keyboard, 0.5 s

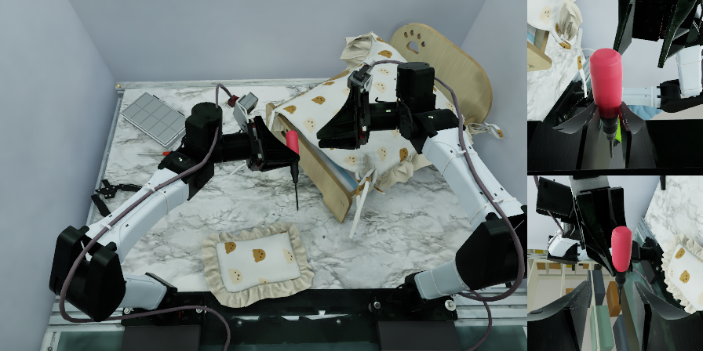R 116 613 448, -98 17 7, 18 95 24, 47. L 47 645 418, 96 16 23, 21 -95 -22, 20. Camera 957, -1 87 50, 100 2 0

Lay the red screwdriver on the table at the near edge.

R> x1 L> r1 x20
